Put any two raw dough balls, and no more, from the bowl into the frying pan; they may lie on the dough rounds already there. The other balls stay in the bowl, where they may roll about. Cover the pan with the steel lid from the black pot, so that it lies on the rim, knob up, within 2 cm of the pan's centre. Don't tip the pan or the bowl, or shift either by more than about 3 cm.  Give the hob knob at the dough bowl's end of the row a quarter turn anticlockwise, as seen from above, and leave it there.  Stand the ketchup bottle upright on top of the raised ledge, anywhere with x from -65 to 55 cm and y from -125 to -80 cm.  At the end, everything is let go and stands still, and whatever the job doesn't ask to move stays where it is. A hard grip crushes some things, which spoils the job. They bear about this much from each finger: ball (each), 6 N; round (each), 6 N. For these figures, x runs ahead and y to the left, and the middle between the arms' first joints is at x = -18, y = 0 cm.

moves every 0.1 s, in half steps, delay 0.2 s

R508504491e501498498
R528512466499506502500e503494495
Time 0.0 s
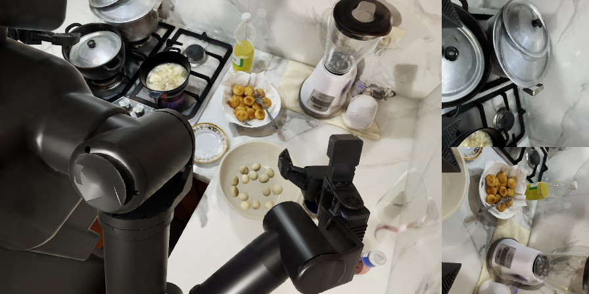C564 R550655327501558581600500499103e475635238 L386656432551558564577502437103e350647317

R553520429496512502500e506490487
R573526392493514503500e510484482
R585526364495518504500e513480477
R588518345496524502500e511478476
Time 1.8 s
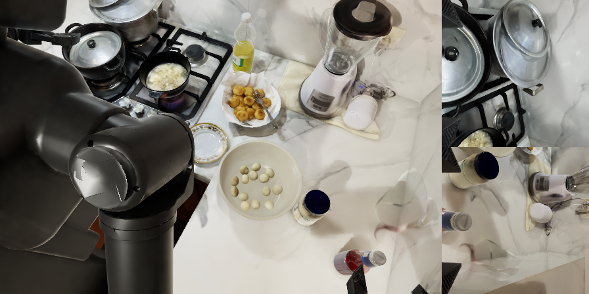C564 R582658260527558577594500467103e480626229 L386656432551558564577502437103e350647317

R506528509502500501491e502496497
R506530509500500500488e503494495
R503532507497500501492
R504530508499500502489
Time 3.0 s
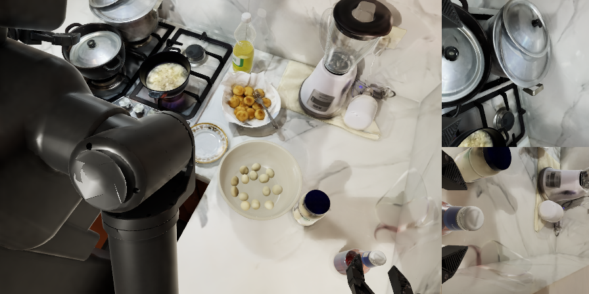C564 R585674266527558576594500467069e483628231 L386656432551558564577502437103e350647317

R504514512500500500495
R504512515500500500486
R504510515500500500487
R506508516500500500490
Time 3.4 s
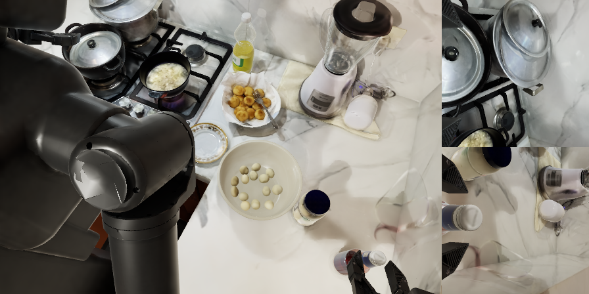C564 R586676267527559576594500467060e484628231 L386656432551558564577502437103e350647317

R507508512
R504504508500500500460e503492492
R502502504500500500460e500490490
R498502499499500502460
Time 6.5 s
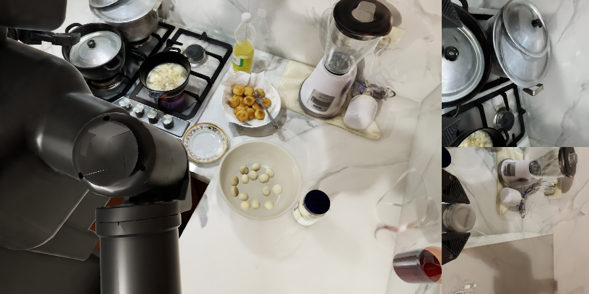C564 R596617264534559574591500458036e491596214 L386656432551558564577502437103e350647317

R501502496
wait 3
R517500490501504498490e508500503
R559498463499516497490e530496506
R608496433499532497490e556492514
R632494416501540498490e573488521
R626496414502540501490e575486524
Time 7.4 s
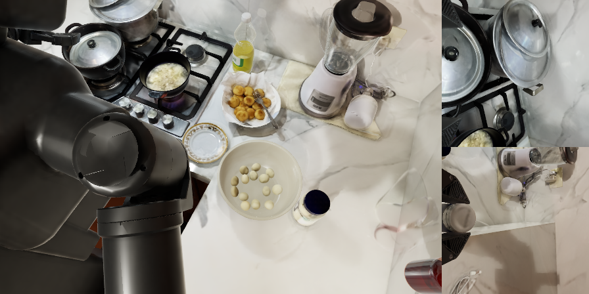C564 R608618256543559568585499447036e496595215 L386656432551558564577502437103e350647317

R603500427502536501490e564486524
R566498456503522499490e539490517
R526498484502508501490e517496507
R506498499
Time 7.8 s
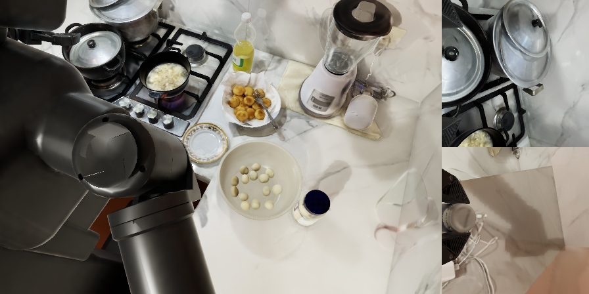C564 R628618240558559556569500428036e507593219 L386656432551558564577502437103e350647317

R502498504
R502498504
hold
hold
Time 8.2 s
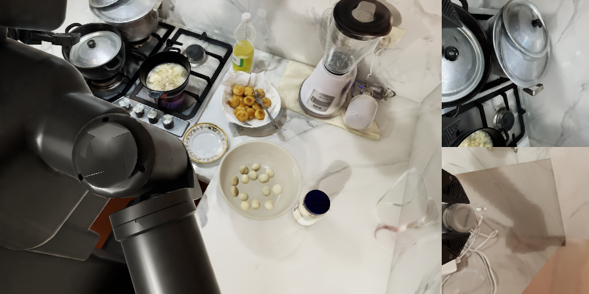C564 R629618240558559556569500427036e509592220 L386656432551558564577502437103e350647317

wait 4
R500512500
R500524500
R499526497
R499522494
R498518496
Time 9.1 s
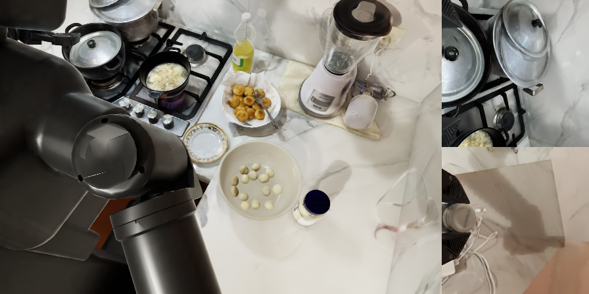C564 R629620241558559556569500428036e509593220 L386656432551558564577502437103e350647317

R498518496
R499512497
R499504497
R501502496498502499516
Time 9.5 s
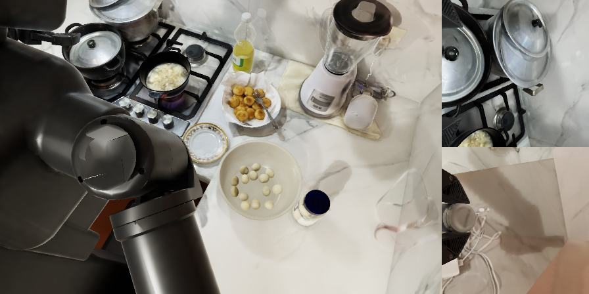C564 R629623241558559556569500428036e508595220 L386656432551558564577502437103e350647317

R501502496498502499516
R492494490500500500514
R484492482502500501506
R481488478
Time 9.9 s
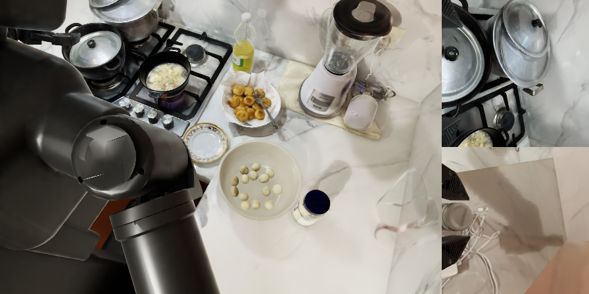C564 R629622241559559556569499428048e508595220 L386656432551558564577502437103e350647317

R481488478
R482486480
R480486479
R480486479
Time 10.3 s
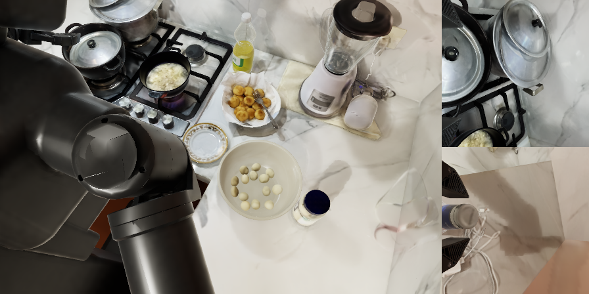C564 R626619238559558557570500428051e506594219 L386656432551558564577502437103e350647317

R480488479
R480488479
R480488479
R480486479
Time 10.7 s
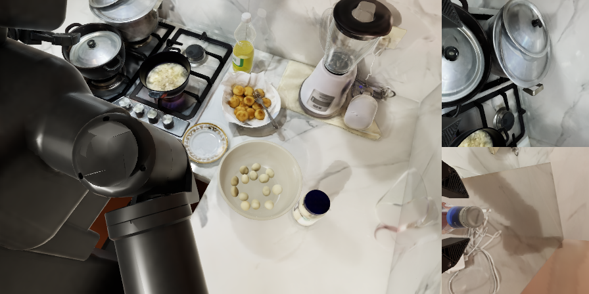C564 R622615234559558557570500428051e503592217 L386656432551558564577502437103e350647317

R482486480
R482486480499502502489
R479488481499502502489
R479486481499502502491
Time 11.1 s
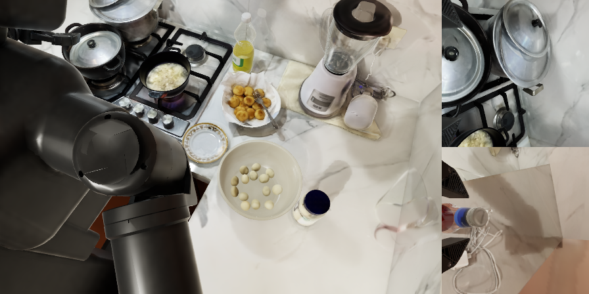C564 R619611231559558556569500428049e500590216 L386656432551558564577502437103e350647317

R480486479
R487492487
R496502492
R497504498
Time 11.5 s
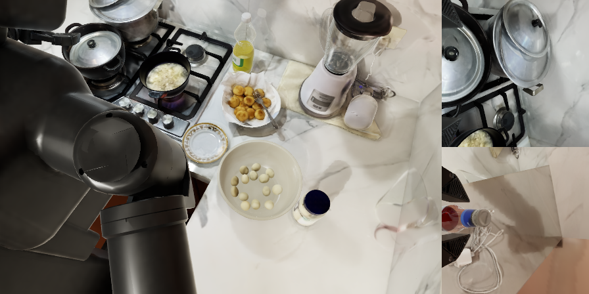C564 R616608228559558556569500428040e498589215 L386656432551558564577502437103e350647317

R497504498
R498504496
R498506496
R499504497
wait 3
